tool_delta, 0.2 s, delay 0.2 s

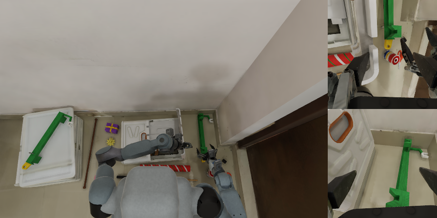R 303 1326 248, -23 55 80, 96 1 27, 101. L 181 1270 224, 56 83 4, 83 -56 6, 70. Camera 1568, 1 93 37, 100 -2 0

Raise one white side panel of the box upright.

L501518511499500500501
